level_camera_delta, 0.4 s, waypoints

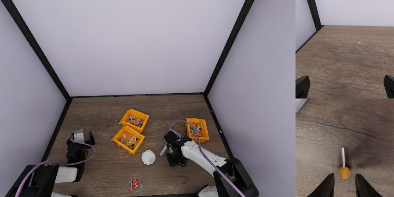R 166 845 256, 1 100 -2, 97 0 25, 24. L -383 775 395, -26 23 94, 97 5 25, 87. Camera 873, 1 75 66, 100 -1 0

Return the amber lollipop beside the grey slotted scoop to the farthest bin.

R498511503500499500501 L500500500500500500501
